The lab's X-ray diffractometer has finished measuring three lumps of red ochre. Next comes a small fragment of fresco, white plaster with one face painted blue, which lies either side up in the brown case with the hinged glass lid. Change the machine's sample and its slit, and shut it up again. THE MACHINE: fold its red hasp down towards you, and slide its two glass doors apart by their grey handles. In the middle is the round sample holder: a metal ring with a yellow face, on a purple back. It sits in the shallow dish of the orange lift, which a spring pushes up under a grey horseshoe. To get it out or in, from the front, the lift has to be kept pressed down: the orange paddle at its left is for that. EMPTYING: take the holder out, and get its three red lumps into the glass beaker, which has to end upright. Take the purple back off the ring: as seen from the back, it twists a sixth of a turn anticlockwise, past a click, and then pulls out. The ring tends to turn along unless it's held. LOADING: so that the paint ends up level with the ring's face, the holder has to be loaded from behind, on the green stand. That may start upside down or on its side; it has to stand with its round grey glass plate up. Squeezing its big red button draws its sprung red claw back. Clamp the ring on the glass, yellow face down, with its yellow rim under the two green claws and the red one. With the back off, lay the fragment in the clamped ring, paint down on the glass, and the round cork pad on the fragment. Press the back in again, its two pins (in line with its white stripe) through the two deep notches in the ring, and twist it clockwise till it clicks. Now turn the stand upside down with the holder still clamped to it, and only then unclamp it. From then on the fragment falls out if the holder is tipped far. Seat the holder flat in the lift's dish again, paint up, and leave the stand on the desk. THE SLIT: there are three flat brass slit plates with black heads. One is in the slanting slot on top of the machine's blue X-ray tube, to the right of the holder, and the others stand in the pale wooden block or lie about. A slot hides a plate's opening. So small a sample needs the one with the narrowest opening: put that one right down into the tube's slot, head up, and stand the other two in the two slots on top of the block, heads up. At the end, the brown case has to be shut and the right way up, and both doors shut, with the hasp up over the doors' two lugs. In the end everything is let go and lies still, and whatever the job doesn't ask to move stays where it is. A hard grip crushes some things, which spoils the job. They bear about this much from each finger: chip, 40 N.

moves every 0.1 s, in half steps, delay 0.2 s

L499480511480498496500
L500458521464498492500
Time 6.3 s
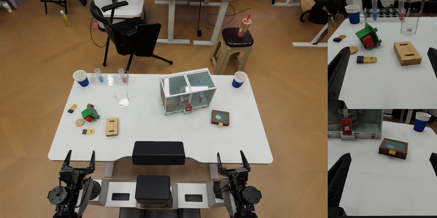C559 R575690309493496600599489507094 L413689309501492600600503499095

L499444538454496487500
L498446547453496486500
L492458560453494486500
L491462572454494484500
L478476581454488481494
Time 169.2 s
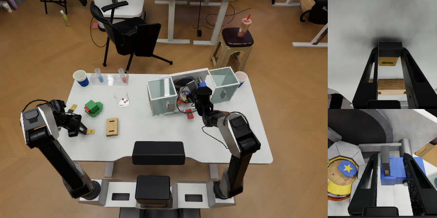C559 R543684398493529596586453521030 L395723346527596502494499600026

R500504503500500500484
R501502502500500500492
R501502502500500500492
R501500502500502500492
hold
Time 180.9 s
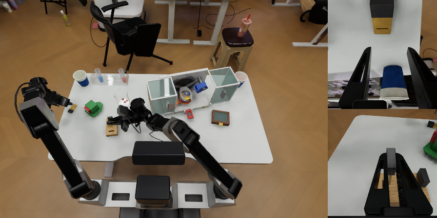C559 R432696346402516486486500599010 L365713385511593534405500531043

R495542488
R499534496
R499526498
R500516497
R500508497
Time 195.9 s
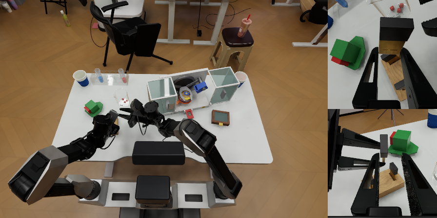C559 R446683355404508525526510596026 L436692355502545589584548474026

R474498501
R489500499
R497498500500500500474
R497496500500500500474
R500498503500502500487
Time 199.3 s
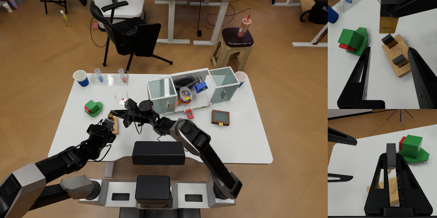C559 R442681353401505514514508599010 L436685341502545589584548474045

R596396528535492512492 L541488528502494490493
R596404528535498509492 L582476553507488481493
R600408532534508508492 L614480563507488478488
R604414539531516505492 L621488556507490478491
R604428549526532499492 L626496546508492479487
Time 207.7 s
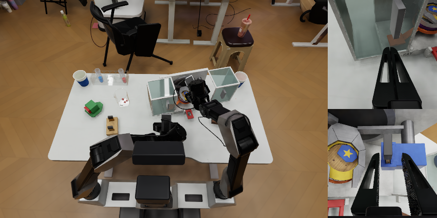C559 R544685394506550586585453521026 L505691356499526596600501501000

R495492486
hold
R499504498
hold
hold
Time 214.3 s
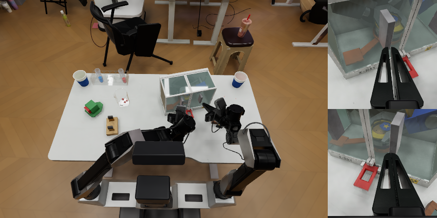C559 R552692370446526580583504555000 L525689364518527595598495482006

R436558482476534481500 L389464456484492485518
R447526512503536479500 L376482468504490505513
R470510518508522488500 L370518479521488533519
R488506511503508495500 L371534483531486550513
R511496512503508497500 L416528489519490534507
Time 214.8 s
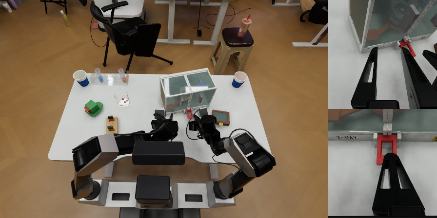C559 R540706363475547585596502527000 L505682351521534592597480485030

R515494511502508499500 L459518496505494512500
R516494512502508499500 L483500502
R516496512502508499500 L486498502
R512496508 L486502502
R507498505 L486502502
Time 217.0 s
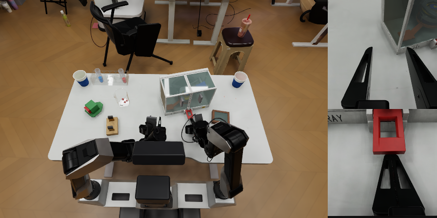C559 R540721366480546586598501522000 L492686350511526596599500489040

R495448512
R493434522505498503500
R491436529507498505500
R491448535505500503500
R491460535
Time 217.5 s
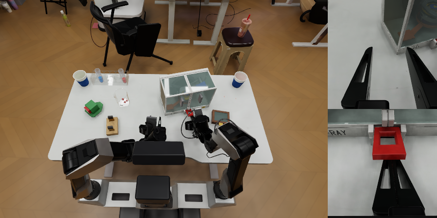C559 R540715369480549585597500523000 L492686350511526596599500489040

R491470532
R491478526
R493484522
R493488522
R495492515
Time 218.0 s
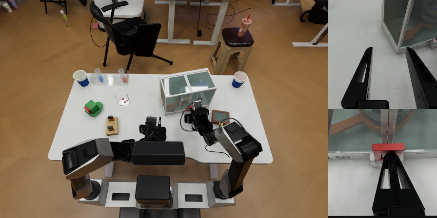C559 R538708375480547586597501522000 L492686350511526596599500489040

R497496508
R497496505
R497494505
R497496505
R497494505
R497494505
R497496505
R497496505
R497496505
R497496505
R497496505
R497496505
R504468480503498500520
R509442455503498500520
R514422434504500502535
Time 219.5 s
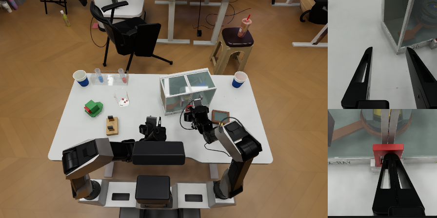C559 R538707376480547586597501523003 L492686350511526596599500489040

R513424427501500502522
R505458451500498500512
R501484477
R499506493
R499508493
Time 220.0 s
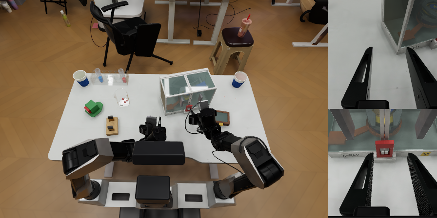C559 R541692365479545587597501523040 L492686350511526596599500489040

R499508493
R499508493
R499504496
R500502497
hold
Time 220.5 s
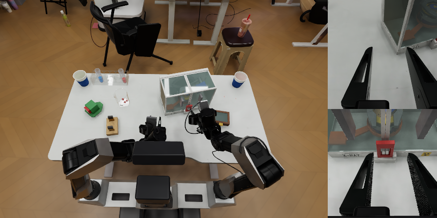C559 R541692365479545587597501523040 L492686350511526596599500489040

hold
hold
hold
hold
hold
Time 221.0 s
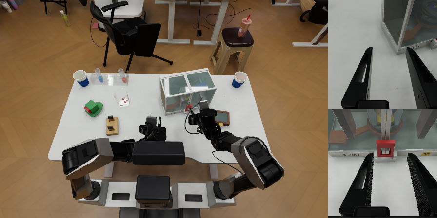C559 R541692365479545587597501523040 L492686350511526596599500489040

hold
hold
hold
hold
hold
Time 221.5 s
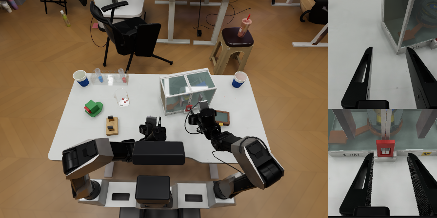C559 R541692365479545587597501523040 L492686350511526596599500489040

done
